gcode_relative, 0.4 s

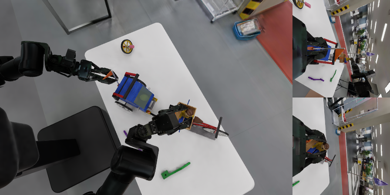R 645 -163 281, 89 -4 -46, -6 -100 -2, 35. L 422 129 246, 79 -50 -36, -54 -84 1, 5. Camera 449 -166 899, 10 22 -97, 91 -42 0

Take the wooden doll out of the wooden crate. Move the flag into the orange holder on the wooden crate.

T1 G91 G1 X-32.2 Y-37.0 Z1.5 A-0.1 B-0.1 C-0.2 S0.0
T2 G91 G1 X6.6 Y-7.1 Z48.3 A0.1 B-0.8 C-0.9 S0.0
